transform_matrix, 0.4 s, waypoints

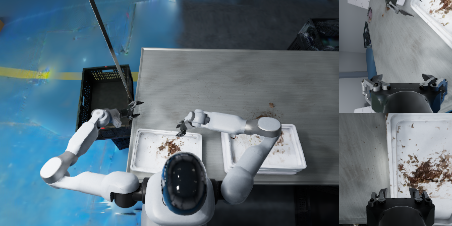R 414 -7 110, 7 39 -92, -100 8 -4, 56. L 539 227 212, 49 -71 -50, -41 32 -86, 101. Camera -88 44 1377, 45 0 -89, 1 -100 0
right matrix: -0.061 -0.996 0.068 0.414 -0.917 0.083 0.390 -0.007 -0.394 -0.039 -0.918 0.110; gripper: 0.056
left matrix: -0.768 -0.408 0.494 0.539 -0.626 0.315 -0.713 0.227 0.135 -0.857 -0.498 0.212; gripper: 0.101

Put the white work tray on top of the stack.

right matrix: -0.081 -0.997 0.019 0.437 -0.960 0.083 0.269 0.044 -0.269 0.003 -0.963 0.079; gripper: 0.057
left matrix: -0.768 -0.408 0.494 0.539 -0.626 0.316 -0.713 0.227 0.135 -0.857 -0.498 0.212
